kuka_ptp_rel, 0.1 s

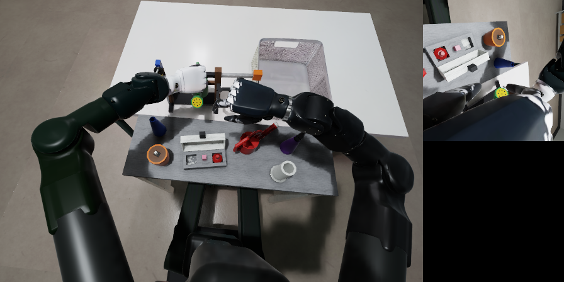R joints -78 -33 51 -2 -6 -12 24, 417 71 285, -5 64 -76, 14 76 63, 35, tips -15 79 174, -17 136 183, -23 96 122, -42 99 120, -60 102 115. L joints -77 49 -77 19 65 -18 12, 606 173 175, 70 7 -71, 15 -99 5, 12, tips -4 103 167, -6 138 177, 4 105 117, 24 109 118, 42 111 116. Camera 171 60 717, 36 6 -93, 13 -99 -1

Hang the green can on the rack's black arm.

R: GRIP(41.7)
L: PTP_REL {A1 -0.72, A2 -0.36, A3 -1.01, A4 0.16, A5 -0.19, A6 0.31, A7 0.22}
L: GRIP(0.0)
